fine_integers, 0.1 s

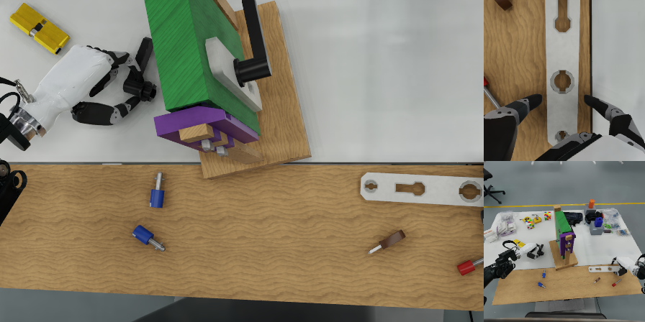R 361 -303 31, 2 26 -96, 100 6 4, 47, tips -3 102 205, -4 169 213, -13 120 143, -34 125 144, -52 130 146. L 459 193 17, 5 -62 -78, 96 -18 20, 23, tips 11 114 205, 12 157 210, 20 119 144, 41 125 145, 59 131 146. Camera 317 -162 859, 6 22 -97, 12 -97 -21
36100,-30298,3065,-20231,-21587,-3140,4687,-302,10203,20533,-407,16894,21293,-1275,12024,14343,-3383,12453,14444,-5192,13038,14623,45872,19346,1660,20071,15451,-4908,2273,1084,11374,20535,1223,15737,21004,2023,11927,14398,4058,12540,14493,5854,13073,14564

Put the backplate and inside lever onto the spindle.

35791,-30557,2895,-20319,-21424,-3124,5380,-304,10243,20530,-407,16853,21284,-1275,12024,14343,-3382,12454,14440,-5192,13038,14623,45882,19338,1662,20066,15462,-4904,0,1084,11326,20547,1224,15757,21012,2019,11931,14379,4057,12540,14493,5854,13073,14564
